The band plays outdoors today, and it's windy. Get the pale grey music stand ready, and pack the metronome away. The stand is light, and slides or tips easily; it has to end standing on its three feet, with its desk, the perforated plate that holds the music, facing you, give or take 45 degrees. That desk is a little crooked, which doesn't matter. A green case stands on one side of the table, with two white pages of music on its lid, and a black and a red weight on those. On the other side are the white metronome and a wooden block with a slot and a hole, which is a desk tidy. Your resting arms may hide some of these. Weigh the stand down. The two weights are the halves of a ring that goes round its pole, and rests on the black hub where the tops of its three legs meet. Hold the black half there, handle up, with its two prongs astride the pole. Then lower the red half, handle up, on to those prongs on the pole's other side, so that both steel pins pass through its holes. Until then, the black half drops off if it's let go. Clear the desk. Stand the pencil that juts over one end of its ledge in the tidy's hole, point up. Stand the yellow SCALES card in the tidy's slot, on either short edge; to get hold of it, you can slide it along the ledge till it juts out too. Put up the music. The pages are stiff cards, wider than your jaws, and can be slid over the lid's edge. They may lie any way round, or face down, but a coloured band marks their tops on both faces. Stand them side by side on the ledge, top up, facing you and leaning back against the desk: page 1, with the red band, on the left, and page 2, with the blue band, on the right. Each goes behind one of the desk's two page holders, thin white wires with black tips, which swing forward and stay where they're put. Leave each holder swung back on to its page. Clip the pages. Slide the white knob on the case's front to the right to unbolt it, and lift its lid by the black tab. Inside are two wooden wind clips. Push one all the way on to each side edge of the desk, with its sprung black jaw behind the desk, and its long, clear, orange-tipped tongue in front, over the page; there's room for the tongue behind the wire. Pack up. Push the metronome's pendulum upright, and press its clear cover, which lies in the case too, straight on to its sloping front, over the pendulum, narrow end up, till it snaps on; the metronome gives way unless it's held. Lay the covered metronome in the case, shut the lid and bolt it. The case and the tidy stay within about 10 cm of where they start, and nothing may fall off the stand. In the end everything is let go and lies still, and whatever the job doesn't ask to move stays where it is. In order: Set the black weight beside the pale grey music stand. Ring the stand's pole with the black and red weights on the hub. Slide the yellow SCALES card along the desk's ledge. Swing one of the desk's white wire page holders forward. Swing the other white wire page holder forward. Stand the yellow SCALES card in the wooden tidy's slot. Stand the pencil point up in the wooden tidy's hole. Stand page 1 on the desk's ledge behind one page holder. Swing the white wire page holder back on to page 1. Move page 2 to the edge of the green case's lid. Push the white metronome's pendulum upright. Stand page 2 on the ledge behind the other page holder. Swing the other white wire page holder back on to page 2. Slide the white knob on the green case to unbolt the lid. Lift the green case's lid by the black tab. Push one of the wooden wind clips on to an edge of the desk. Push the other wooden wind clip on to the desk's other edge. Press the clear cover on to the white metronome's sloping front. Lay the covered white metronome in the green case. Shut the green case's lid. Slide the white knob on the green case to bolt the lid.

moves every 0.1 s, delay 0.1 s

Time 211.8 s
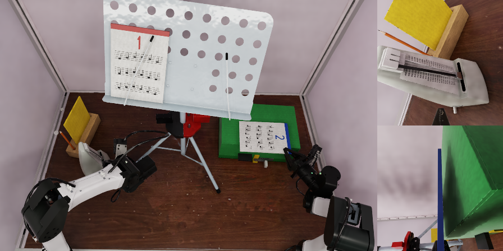C558 R594740375450506586503600494005 L426744361436548560571566524000

L503500500
L502501500
hold
R500501500 L498501502
R500503500501499501497 L494501505500501498500
R500507500 L487502509
R500512500502499502497 L482503511500503498500
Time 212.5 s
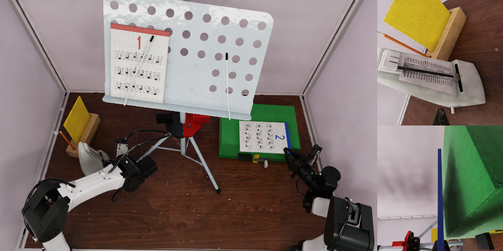C558 R594739375450505587503600496005 L426744361437548561572565523000

R500514500 L478501512500503498500
R500512499502499502497 L481499513501504497500
R500507499 L488499514501504497500
R500505499 L491501514501503498500
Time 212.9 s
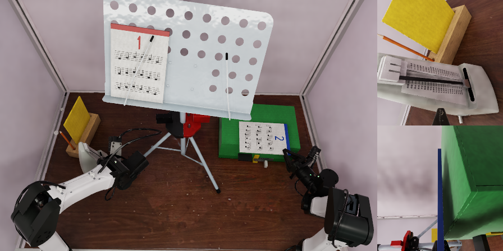C558 R594742375450503587502600498005 L420744364438548562572566522000

R500504499499499501532 L493502513501502498500
R500504500499499501532 L493502511
R500505500498498501525 L493501509
R500506500 L494500509
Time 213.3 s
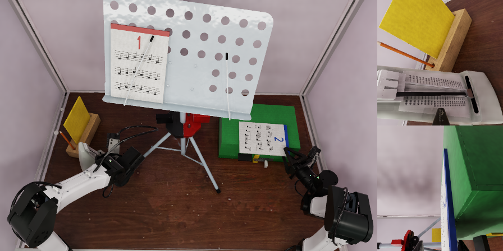C558 R594742375450501587502600500035 L418745368438548563572566521000

R500507500497499501500 L495500508
R500507500497499501500 L495500508
R499507500497499501500 L495500508
R499507500497498501500 L494500509
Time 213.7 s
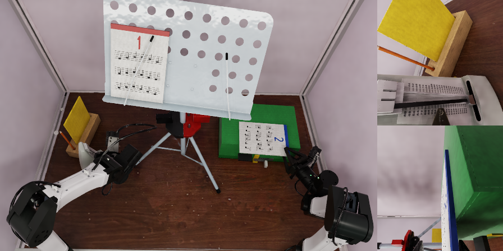C558 R594742375450501587502600500035 L417745369439548563573566521000

R503507492497498501500 L495500508
R508507485497498501500 L495500507
R510507476497502501500 L497501505
R507503471499504501500 L498501504
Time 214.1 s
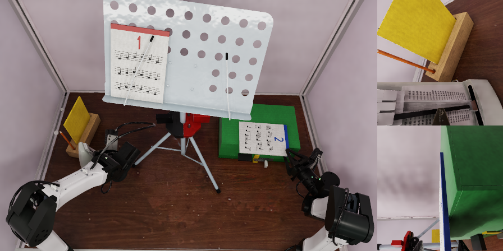C558 R596744373452503588501600498035 L416745371439548563573566521000

R488499478500515501500 L498501503
R474497488501526501500 L498501503
R461498500501538502500 L500501499
R463498507501549502500 L503500497
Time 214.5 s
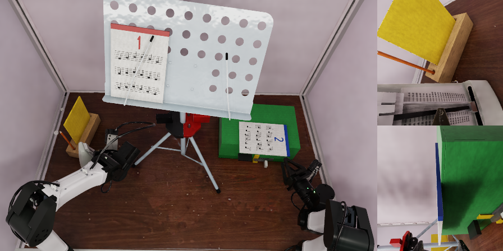C558 R589744364460503592501600497035 L416744371439548563573566520000

R476501513499561503500 L507500491
R478503513498570503500 L511499487
R475501511499569503500 L516498482
R472500507499568502500 L519497480
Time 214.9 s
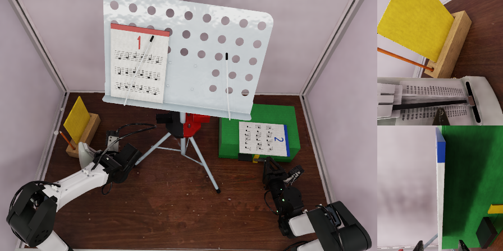C558 R576744367488502599500600497035 L418745369440549563573565520000

R482504499498557501500 L516496482
R495509492496546499500 L512498483
R507511488496534497500 L504498489
R519512490495523496500 L499498494
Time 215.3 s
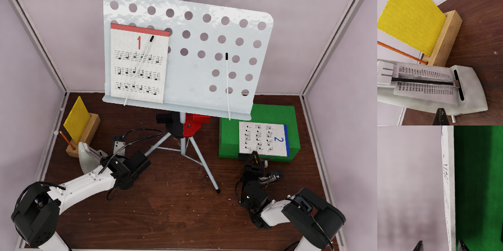C558 R565741370525500597494600501035 L424744364441550564575564519000

R518511496496514496500 L497497498
R507511499496507496500 L497497500
R502509501496504496500 L498497501
R500509502496502496500 L499497502
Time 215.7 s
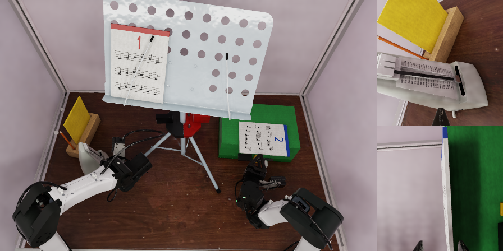C558 R570742367539501592495600502035 L424744362440550563574564520000

R499509502496501496500 L499497502
R498509502496501496500 L499497502
R498509502496501496500 L499497502
R498509502496501496500 L499497502
R497509503496501496500 L499498502
